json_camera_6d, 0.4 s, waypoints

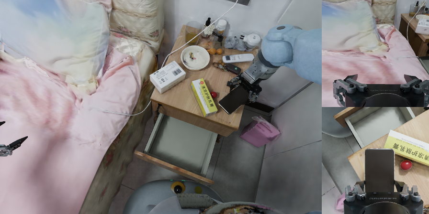R 301 -39 807, -6 42 91, -63 -72 29, 69. L -487 74 693, 42 -41 81, 86 46 -21, 104. Camera 807, 0 -38 -93
{"right": {"position": [0.301, -0.039, 0.807], "rotation": [-0.778, 0.551, -0.301, -0.626, -0.722, 0.294], "gripper": 0.069}, "left": {"position": [-0.487, 0.074, 0.693], "rotation": [0.284, -0.786, -0.549, 0.863, 0.459, -0.211], "gripper": 0.104}}

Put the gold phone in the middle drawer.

{"right": {"position": [0.213, 0.092, 0.761], "rotation": [-0.580, 0.782, -0.229, -0.813, -0.540, 0.215], "gripper": 0.029}, "left": {"position": [-0.487, 0.074, 0.693], "rotation": [0.284, -0.786, -0.549, 0.863, 0.459, -0.211], "gripper": 0.104}}
